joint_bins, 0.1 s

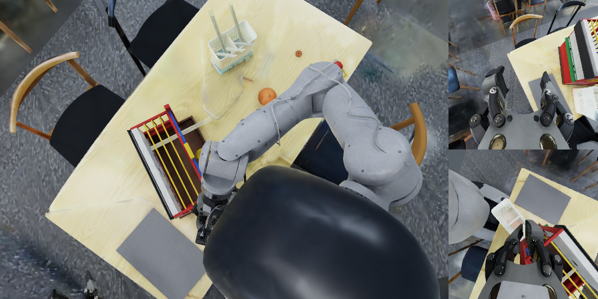R joints -37 -56 21 -122 -30 -36 64, 205 65 223, -22 63 -75, 91 40 7, 3. L joints 119 -52 -126 -129 32 -21 -43, 378 354 299, 80 -34 -50, -39 -92 0, 69. Camera 196 -3 1179, 10 -13 -99, -80 -60 0

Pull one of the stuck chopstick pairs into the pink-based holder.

127 128 128 129 126 127 127 1 128 128 128 128 128 128 128 147
